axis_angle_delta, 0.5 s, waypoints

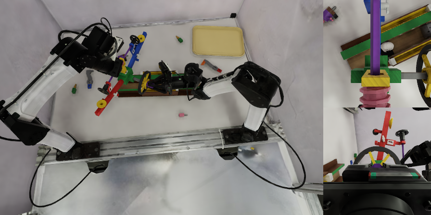R 229 26 187, 1 100 -3, 3 3 100, 21. L 275 150 268, 36 -26 -89, -48 -87 5, 18. Camera -145 5 885, 36 -2 -93, -9 -100 -2

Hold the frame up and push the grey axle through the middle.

right position: 0.0 0.4 0.2; rotation: 0.78 -0.62 0.01 1.7; gripper: 0.0
left position: -0.1 0.2 -0.1; rotation: 0.54 0.36 0.76 0.7; gripper: 0.0
